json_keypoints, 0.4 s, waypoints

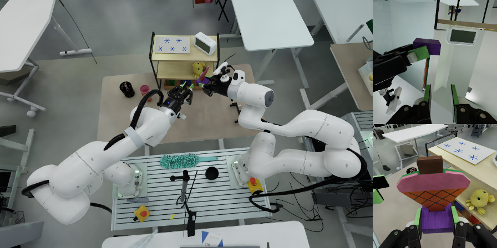R 376 -128 393, 62 66 -42, 73 -68 0, 51. L 331 -44 443, 79 -61 0, 60 79 -15, 30. Camera -149 -4 1176, 35 -2 -93, -9 -100 -2
{"right": {"points": [302.2, -207.7, 443.8, 350.6, -103.9, 393.4, 402.3, -152.2, 393.4]}, "left": {"points": [235.2, 28.8, 443.0, 345.5, -24.5, 438.8, 315.7, -63.6, 446.3]}}

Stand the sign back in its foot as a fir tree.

{"right": {"points": [302.1, -207.7, 443.8, 365.1, -117.4, 393.5, 387.8, -138.6, 393.5]}, "left": {"points": [237.4, 14.3, 443.2, 342.2, -49.4, 443.2, 307.9, -86.0, 443.1]}}
